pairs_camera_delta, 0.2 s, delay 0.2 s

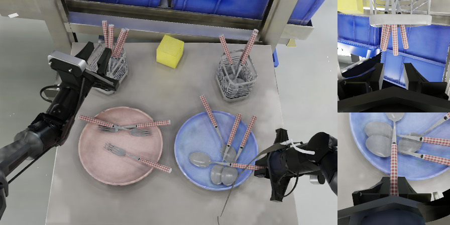R 221 135 852, -34 28 90, 19 -92 35, 11. L -166 -145 835, 35 -82 45, -94 -33 13, 32. Camera 860, 3 -44 -90

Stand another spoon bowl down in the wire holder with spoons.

R: position x=+1 y=-13 z=-18 rotation rx=+0.1 ry=+2.3 rz=-1.8 grip=-11 | L: position x=+9 y=+22 z=-28 rotation rx=-4.3 ry=-5.9 rz=+5.2 grip=-1
